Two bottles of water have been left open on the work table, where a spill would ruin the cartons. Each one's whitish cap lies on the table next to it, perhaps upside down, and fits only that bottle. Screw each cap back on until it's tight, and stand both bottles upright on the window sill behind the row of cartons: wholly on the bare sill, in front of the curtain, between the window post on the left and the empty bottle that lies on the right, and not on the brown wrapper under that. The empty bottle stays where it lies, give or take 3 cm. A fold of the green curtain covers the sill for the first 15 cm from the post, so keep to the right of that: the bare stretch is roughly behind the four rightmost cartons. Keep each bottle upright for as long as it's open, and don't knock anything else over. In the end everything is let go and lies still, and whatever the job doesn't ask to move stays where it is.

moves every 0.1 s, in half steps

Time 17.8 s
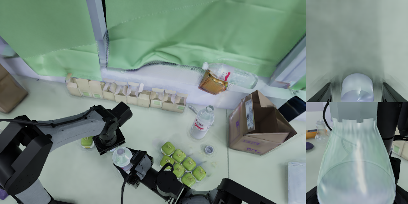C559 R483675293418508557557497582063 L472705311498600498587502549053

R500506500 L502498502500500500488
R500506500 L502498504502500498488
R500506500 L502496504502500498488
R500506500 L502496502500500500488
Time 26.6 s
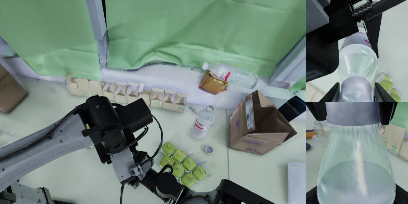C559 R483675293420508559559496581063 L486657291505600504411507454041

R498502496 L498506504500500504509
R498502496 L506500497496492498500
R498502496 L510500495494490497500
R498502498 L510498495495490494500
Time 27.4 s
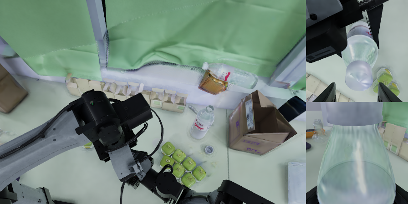C559 R484675293420508559559496581063 L486651292507600507413509452045

R495294507517496530490 L501336492507404431500
R502226514522498540490 L486332485497382418500
R525188544528508549490 L471366477479372414500
R544160570535516559490 L467400475464368413500
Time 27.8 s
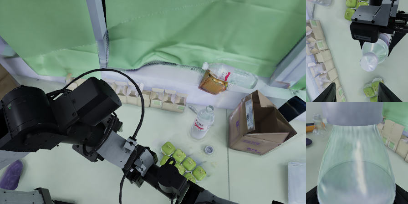C559 R487662295421519559559496581063 L485625291540588525465540415045

R571192595536524556490 L474434481448370409500
R592240603535528546490 L478460486439374406500
R602278606532530539490 L483478490441398418500
R604290601532530535490 L483488490444418430500
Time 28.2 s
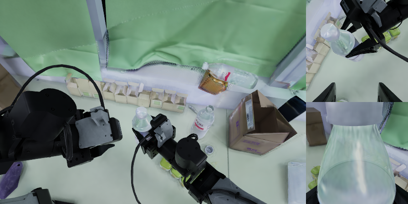C559 R500648312432513572573497569063 L484618290560572536528524407045

R601276600536528534490 L489494493461448456500
R601264598542528534490 L491498495475470477500
R601266598544528531490 L496498498487484489500
R601282598541528528490 L496496500495492492500
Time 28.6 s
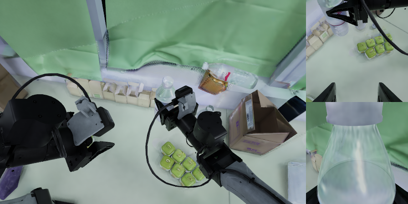C559 R519635334450509586586497550063 L483617289563567538550503413045

R601296598537528522490 L496496500497494494500
R601296596536530520490 L496496500
R603286593540530520490 L496496498
R604278589544530519490 L496496498
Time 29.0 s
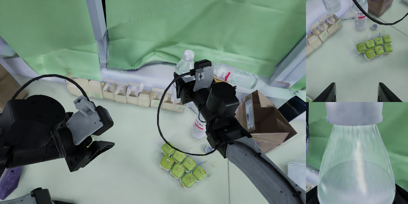C559 R535629353466511593594497535063 L483617289564566539551500414045

R592284591546528519490 L496498500
R580296592546526517490
R548324587544518515490
R523344582542510516490
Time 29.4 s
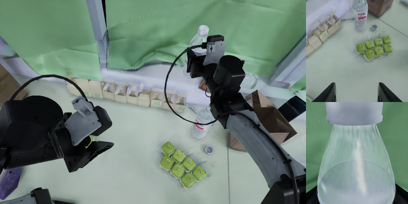C559 R544624373478508597597497522063 L482617289564566539551500414045

R510364553542504516490
R507370529542502516490
R511366505544502515490
R513358495546502515490
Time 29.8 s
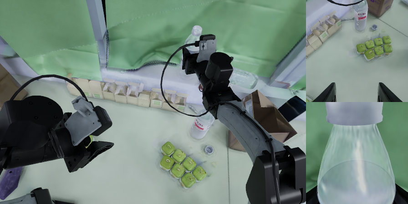C559 R543632382479509597598497522063 L482617289564566539551500414045

R515352486544502515490
R516366484540502514490
R515426492523502512490
R512474501511502509490
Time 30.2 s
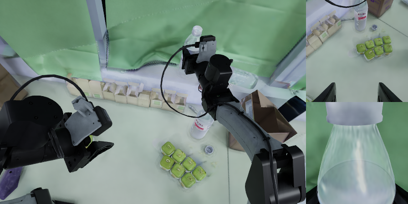C559 R543633382479506598598497522063 L482617289564566539551500414045

R511506507503502506490
R511516509499502506490
R511496507503502506490
R511492507503502506490
R511492507503502506490
R511492507503502506490
R511492507503502506490
R511492507503502506490
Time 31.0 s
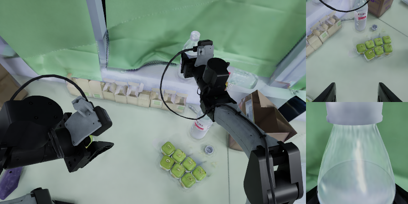C559 R543639382479510597598497522063 L482617289564566539551500414045

R511492507503502506490
R509494507
R505492506
R504494504
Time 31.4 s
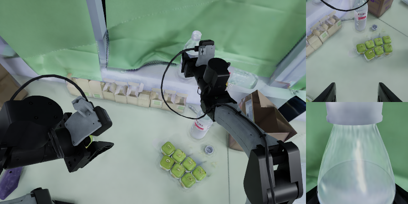C559 R544639383479509597598499521063 L482617289564566539551501414045

R502494504
R502492502
R502492502
R502494502
R502486502502500500526 L523510508496498504506
R502478502502500500526 L544518515493496507506
R502472500502500500521 L579542526489492511506
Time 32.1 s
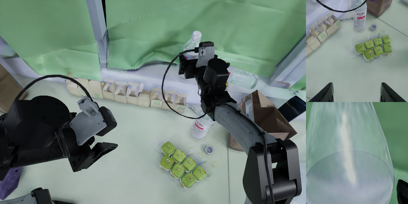C559 R545643384480512597598499520087 L484617289564567538551501414051

R493444495510500501500 L604560535483488514500
R489422493514498502500 L610578534484484516500
R489422493514498502500 L606586531484482516500
R493420473514498502500 L593586522487482511500
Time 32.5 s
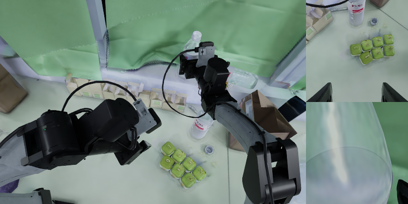C559 R546644384480515597598499520087 L506634295554577533553499415054

R497418452514498502500 L589598520489482511500
R505408413514498502500 L593604520491482511506
R513392380516498502500 L597608522492484515506
R517362363510498501488 L603602525493484513500
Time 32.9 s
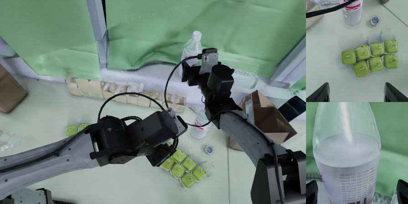C559 R548643373481519596598499520084 L522652297547583532558499418059

R519350359500498500488 L612586528495486511500
R518348353492498497476 L620566533496486504500
R520352349485498496482 L625558535498488502500
R516362373494498499484 L625562535498488502500
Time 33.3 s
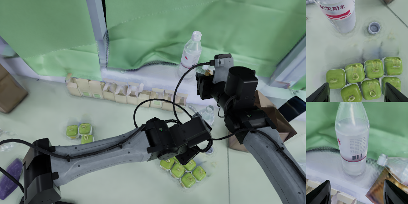C559 R552633351482540590598500520056 L542666302541586531561500421059

R511358400508498501491 L624566533498488504500
R503384435516498502500 L609586524498490504500
R500412460518498502500 L599602519500490504500
R497428474518498502500 L572596512500490504505
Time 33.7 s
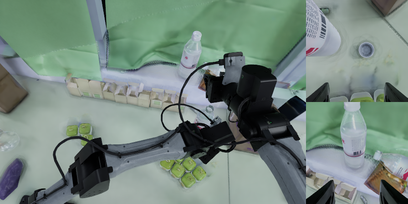C559 R554625344482542589598500520050 L560681306537588531563501422060

R495434474516498502500 L553580510500490504505
R495432476519498504500 L529540507502492500500
R495432476519498504500 L515512506502494498500
R496436478516498502500 L509496505502494498500
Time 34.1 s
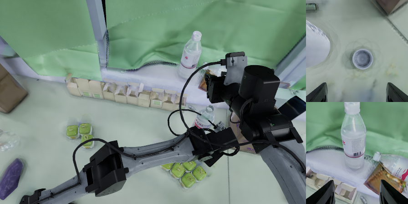C559 R554623343482541589598500520050 L564689307535588531564502423064

R496450484514498502500 L509496505502494498500
R497474492508500501500 L507498505
R496498498 L502508504
R496508502 L502510502
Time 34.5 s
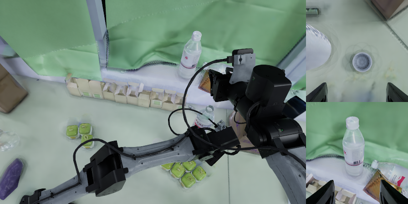C559 R554616341482535592598499519050 L565688307536588532565501424064

R494508503 L502508500
R496508502
R496508502
R498508502
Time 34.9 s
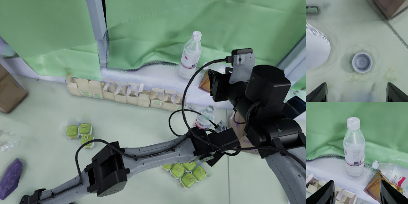C559 R554616341482534592598499520050 L565689307535588533566502425064

R498508502
R500508502
R500508502
R500508502
R500508502
R500508502
R500508502
R500508502
R500508502
R500506502
R500504500
R500504500
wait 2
L506510503502498498500
L515520504504494498500
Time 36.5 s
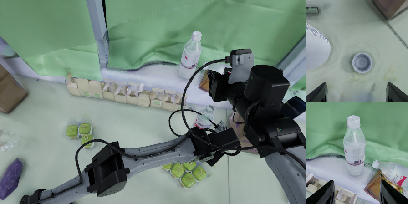C559 R554617341482535592598499520050 L566689307536587533566501425064

L525542507506490495495
L531560509506486495495
L525562511504488498500
L520554514504490498500
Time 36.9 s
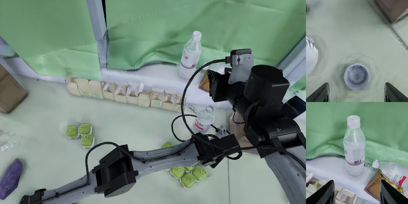C559 R554617341482535592598499520050 L569697308535586536569502427059

L516536516504494496500
L514526515504496496500
L509520513
L505518511
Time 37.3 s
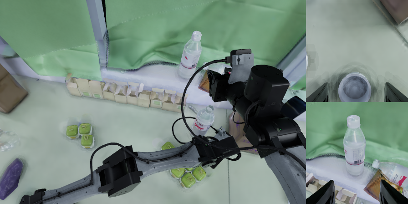C559 R554617341482535592598499520050 L572703309536586538570502429059

L503512510
L503506508
L501504508
L503504506
L503506506500498498494
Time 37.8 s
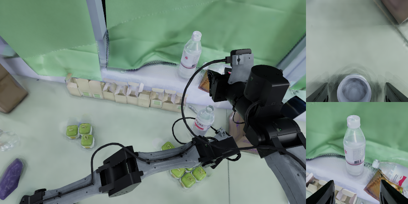C559 R554617341482535592598499520050 L572703309536585538570502429058

L501504508500498498494
L501504506500498500488
L500504502500498500488
L498502502500498500488
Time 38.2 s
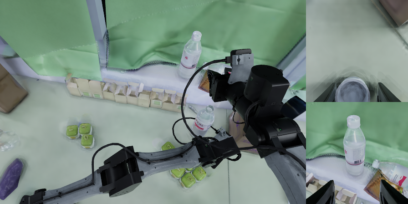C559 R554617341482535592598499520050 L573704310536585538570502429042

L496502502500498500488
L498502500500500500488
L496502500500500502488
L496502500500500502488
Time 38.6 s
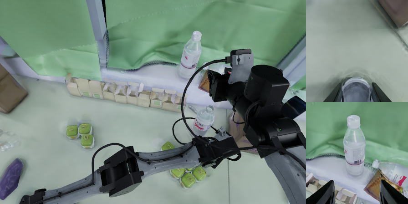C559 R554617341482535592598499520050 L573704310537585538571501429031

L496502500500500502488
L496502500500500502494
L496502498500500502494
L491476495500500502494
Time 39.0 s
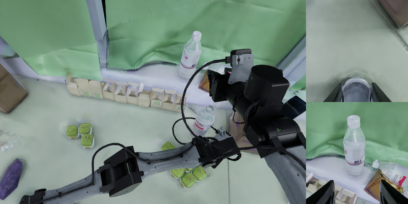C559 R554617341482535592598499520050 L573704310537585539571502429030

L487448489500500500504
L488392479494496485500
L491340469489490469500
L500294460473482439500
